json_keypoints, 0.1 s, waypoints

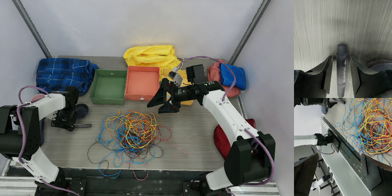R 286 -84 227, 13 85 -51, 16 -53 -84, 79. L 284 337 17, -3 45 -89, 100 5 0, 35. Camera -92 -34 866, 55 -1 -84, 1 -100 2
{"right": {"points": [269.9, -185.9, 288.2, 277.8, -57.9, 268.4, 293.7, -109.8, 185.8]}, "left": {"points": [287.0, 283.3, 124.4, 311.4, 338.4, 17.0, 256.6, 335.4, 17.1]}}

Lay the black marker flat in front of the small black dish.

{"right": {"points": [268.8, -185.2, 289.5, 277.5, -57.0, 268.9, 293.0, -110.6, 185.7]}, "left": {"points": [283.3, 285.1, 146.3, 307.6, 339.1, 38.3, 252.6, 336.9, 38.9]}}
